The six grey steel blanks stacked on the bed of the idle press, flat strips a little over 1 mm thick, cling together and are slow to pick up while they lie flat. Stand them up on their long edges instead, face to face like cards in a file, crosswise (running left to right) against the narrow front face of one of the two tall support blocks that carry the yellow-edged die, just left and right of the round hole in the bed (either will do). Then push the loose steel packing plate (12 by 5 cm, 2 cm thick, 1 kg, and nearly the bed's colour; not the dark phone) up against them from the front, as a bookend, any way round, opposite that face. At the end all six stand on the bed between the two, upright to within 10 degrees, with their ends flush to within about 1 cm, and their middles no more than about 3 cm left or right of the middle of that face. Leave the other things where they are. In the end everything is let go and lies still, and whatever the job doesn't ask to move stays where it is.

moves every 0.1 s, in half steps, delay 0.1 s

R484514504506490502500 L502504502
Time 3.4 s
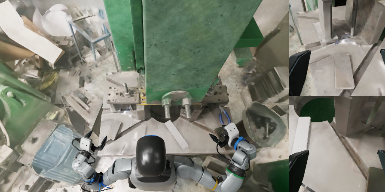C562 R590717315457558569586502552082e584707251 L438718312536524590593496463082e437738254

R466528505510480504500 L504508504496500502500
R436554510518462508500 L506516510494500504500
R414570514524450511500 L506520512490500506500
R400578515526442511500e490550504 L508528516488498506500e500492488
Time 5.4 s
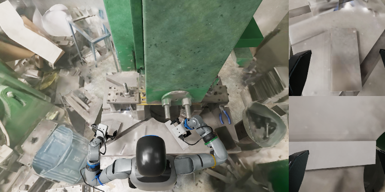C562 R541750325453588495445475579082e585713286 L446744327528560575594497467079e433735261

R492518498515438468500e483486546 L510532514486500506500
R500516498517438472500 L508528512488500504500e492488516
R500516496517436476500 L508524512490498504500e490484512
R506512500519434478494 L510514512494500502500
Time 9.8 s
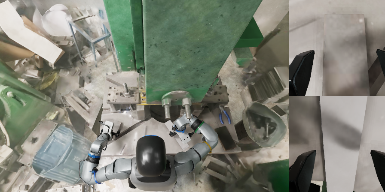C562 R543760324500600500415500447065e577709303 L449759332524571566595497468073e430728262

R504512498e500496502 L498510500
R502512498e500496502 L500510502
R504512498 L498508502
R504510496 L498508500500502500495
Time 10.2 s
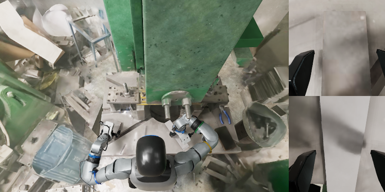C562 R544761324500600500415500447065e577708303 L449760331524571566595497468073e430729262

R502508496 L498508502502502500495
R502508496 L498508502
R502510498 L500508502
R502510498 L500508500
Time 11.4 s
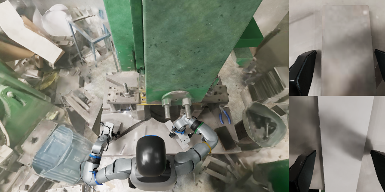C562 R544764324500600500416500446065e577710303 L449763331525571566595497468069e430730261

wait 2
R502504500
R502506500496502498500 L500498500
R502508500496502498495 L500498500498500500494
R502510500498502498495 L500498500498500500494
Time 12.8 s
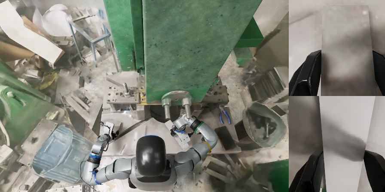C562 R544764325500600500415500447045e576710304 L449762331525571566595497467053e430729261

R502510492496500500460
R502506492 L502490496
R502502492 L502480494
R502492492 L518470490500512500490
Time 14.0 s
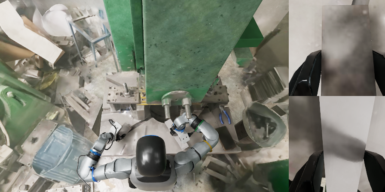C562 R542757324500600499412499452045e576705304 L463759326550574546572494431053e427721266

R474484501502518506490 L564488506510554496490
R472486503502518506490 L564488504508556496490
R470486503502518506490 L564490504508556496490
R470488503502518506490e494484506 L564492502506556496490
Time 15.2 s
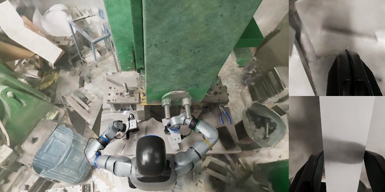C562 R534754324495600500404495473045e575701306 L487755327573568506511498401000e431724286

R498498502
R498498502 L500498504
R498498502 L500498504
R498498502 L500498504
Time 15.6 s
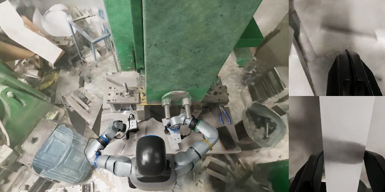C562 R534754324495600500404495474045e575701306 L487756326573568506510497401000e431724286

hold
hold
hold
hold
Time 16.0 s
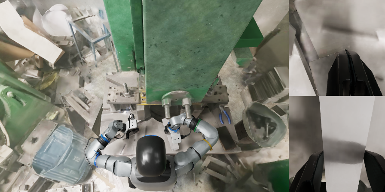C562 R534754325495600500404495474045e575701306 L487756327572569506510498401000e431724286

hold
L490498500500494500540
L482496500500488500540
L468494499500478502540
L464490501500472500529
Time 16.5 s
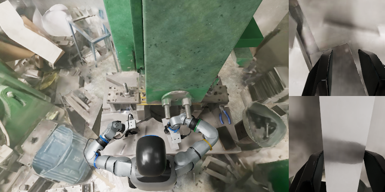C562 R534754325495600500404495474045e575701306 L484756327571570509515498401037e430723284

L456492501500466500525
L458494503502466500515
L464494503502472500510
L474492505504478500505
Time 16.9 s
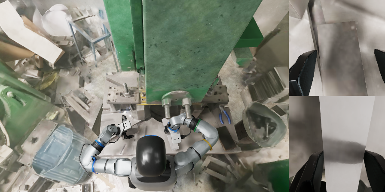C562 R534754325495600500404495474045e575701306 L476757326566571522534497406068e427720278

L488494504502488498500
L498494502
L502496500
hold
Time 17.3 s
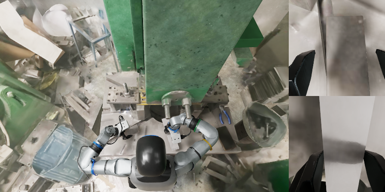C562 R534754325495600500404495474045e575701306 L474756327565571528541498409072e427718275

hold
hold
hold
hold
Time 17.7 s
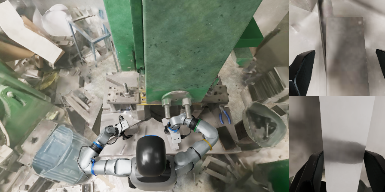C562 R534754325495600500404495474045e575701306 L474756327565571528541498409072e426718275

hold
L500510500
L500522502
L498532502500498502496
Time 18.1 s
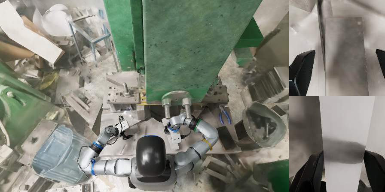C562 R534754325495600500404495474045e575701306 L475756327566570527541498409072e427719275

L496534504
L496528502
L496524502
L498514502500500502460
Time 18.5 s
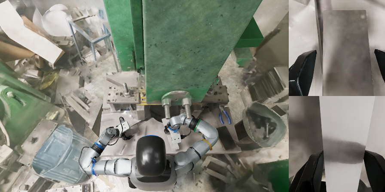C562 R534754325495600500404495474045e575701306 L475761327565570528542497409068e427721275

L498508500500500502460
L498504502502500502460
L498504502502500502460
L498504502502500502460
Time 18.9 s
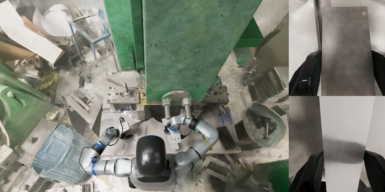C562 R534754325495600500404495474045e575701306 L475762327565571528542497409053e427722275

L498504502502500502460
L498504502
L498504502
L500498502
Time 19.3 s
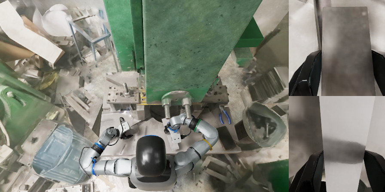C562 R534754325495600500404495474045e575701306 L475762327565571528541498409053e427722275

L500492502
L510486500500506500490
Re498488500 L520482501500512500490
Re498488500 L534482501500524498490
L546484501502534498490
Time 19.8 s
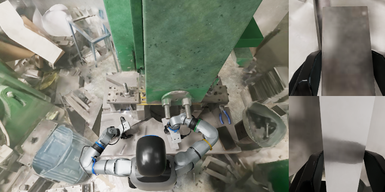C562 R533754325494600501404495473045e575701306 L475762327564573525539497408053e428722277

R502504498 L554484503504540496490
L552488503504542498490
L552494503504542498490
L556494502504544496490
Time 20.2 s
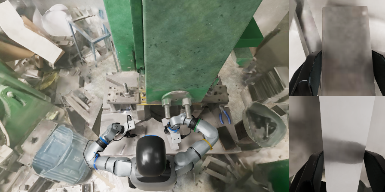C562 R534754325495600500404495473045e575700306 L483761327568572510519495402053e430725284

L546498503506532496490
L534502503506518498490
L522504503504508498490
L516508500
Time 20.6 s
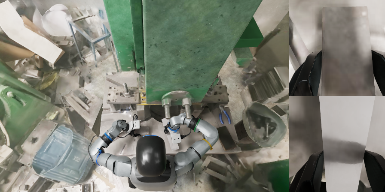C562 R533754325495600500404495473045e575700306 L490762327570571500503498400053e434728290

L510508498
L506508498
L504506498498502502514
L502506498498500502514
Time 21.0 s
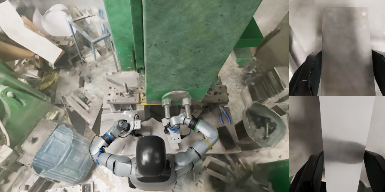C562 R533754325495600500404495473045e574700306 L492762328571570500501498400053e434728291

R492498500500506502490 L498492496498500502512
R482496502500514504490 L496472500
R464492501502526506490 L484456498494498496500
R450490497500532510490 L476446493488496492500
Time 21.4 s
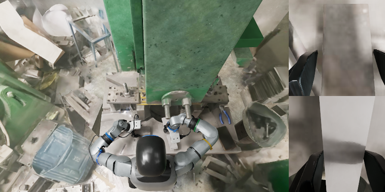C562 R532754326494600502402494479045e574700306 L491761328570572500502498400065e434727291

R442488496500538512490 L472452491478490487500
R442486500500540512490 L476462491468484483500
R442484502502540512490 L478470491461478479495
R444484502502540510490 L476472491457476479495
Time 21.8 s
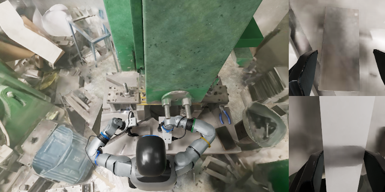C562 R523752326489599505401489500045e571701309 L486754326574567496509485402065e432724289

R444484500502540510490 L476472491455476477493
R444484502502540512490e463492525 L474472493453474477500
R446486503502540512490e461490525 L474474493451474477495
R448490503500540510490 L474472493451472477500
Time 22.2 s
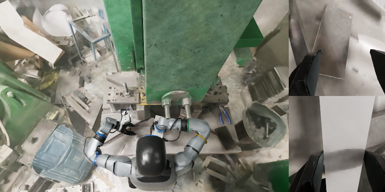C562 R513749327484598510404482522045e565701314 L481751325583556492520458412057e431723288

R450492501498542510490 L474474491451472475495
R448488505502542512490 L474472491453472475500
R448486507504542512490 L474472493453474475495
R446484509504542512490 L474470495453474475500
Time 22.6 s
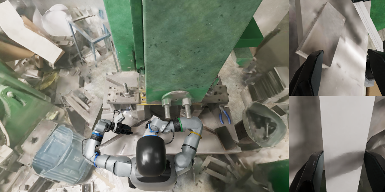C562 R504748326482597514413478544045e556701318 L476747324590543492526432432051e430722286

R446482509504542512490 L474472495453472475495
R448482513504544512490 L474472493453472475500
R454482511504538512490 L478472495457476477500
R460484513504534512490 L480474497463480479500
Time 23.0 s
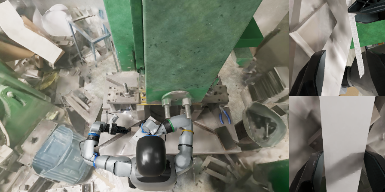C562 R494746326481596519426473562045e544701321 L472744323596530497526413458046e429720285

R470486511504526510490 L486480498472484483500
R474488507504520508490 L488482498478488487500
R484490508504512506490 L494484500488492490500e496484498
R488492504502504506490 L498488500494496494500e496484500
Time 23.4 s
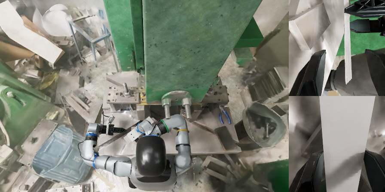C562 R490745327481596523437470572045e537701321 L469742323597522502522406475046e429720285

R494492504 L500492502
R492492502 L502494502
R494494502 L500492502
R494494502 L500490502
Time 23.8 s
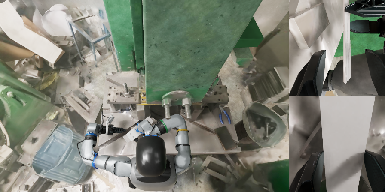C562 R489745327481595523438470573045e537701321 L469742322598522502522405477046e429718285

R494496502 L500492502
R496498502 L500494502
hold
hold
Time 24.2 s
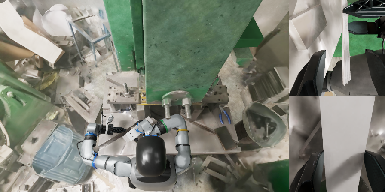C562 R489745327480595524439469573045e537701321 L469741323598520503520405476046e429718285

hold
hold
hold
L510502498500500500493
L518504498500500500493
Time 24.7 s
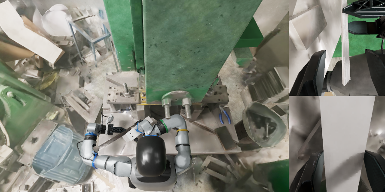C562 R489744328479595524439468572045e537701321 L469741323598520503520405476045e429718285

L534506497500500500491
L546508497500500500494
L546504497500500498493
L540500497502502498495
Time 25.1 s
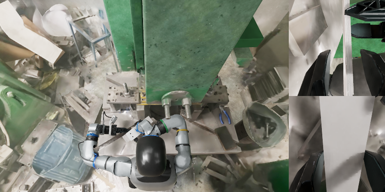C562 R489744328479595524439468572045e537701321 L475742323598521503521405477034e429720285

L530502497502502498495e500502500
L524502497e500498500
L516502498500500500491
L512502498500500500492
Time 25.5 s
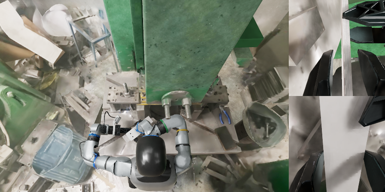C562 R489744328479595524439468572045e537701321 L479742322598521503521405476027e429721285

L506500498500500498475
L504500498500502498479
L504500498500502498491
L504500498500502500493
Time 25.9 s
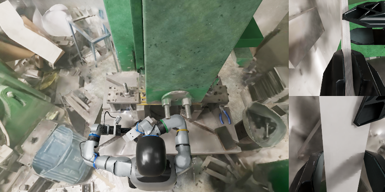C562 R489744328479595524439468572045e537701321 L480743322598520503521405476008e429721285

L502500498500502500493
L502500498500500500493
R500500500500500500520
R500500500500500500520
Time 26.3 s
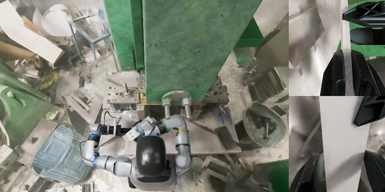C562 R489744328479595524439468573046e537701321 L480743322598521503521405476008e429721285

R500498500502500500517
R504502496 L502492500
R504502496 L502492502
R504502498 L500492502
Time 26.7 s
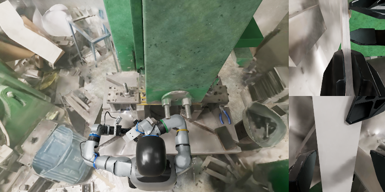C562 R488744328478594525439467572064e537701321 L480744322598522503522405477008e429721285

R502502498 L500496502
R512492502 L500496502
R520480505
R526478497490508510493
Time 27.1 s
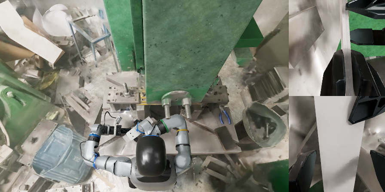C562 R490743328479594525439467572064e538701321 L480743322598520503520405476008e429721284

R524482483479514519493
R521490477473520527488 L500502502504502502493
R519492475473520527491 L500504506508504504493
R513498474473520529487 L500506510516508506493
